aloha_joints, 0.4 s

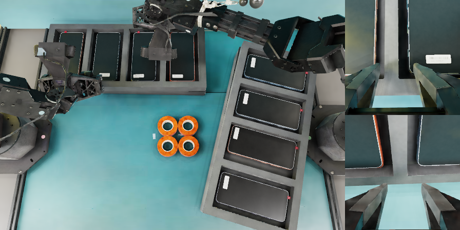R joints -26 46 -42 -18 74 -114, 324 43 96, 36 4 -93, 0 100 4, 36. L joints 9 -11 60 62 53 -126, 171 268 83, 71 -1 -70, -1 -100 1, 35. Camera -136 5 694, 29 1 -96, 0 -100 -1
[0.150, -0.196, 1.044, 1.077, 0.921, -2.191, 0.58, -0.454, 0.806, -0.726, -0.312, 1.300, -1.984, 0.58]

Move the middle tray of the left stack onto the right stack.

[0.211, -0.155, 1.061, 1.135, 0.869, -2.224, 0.61, -0.463, 0.849, -0.711, -0.311, 1.273, -1.985, 0.60]
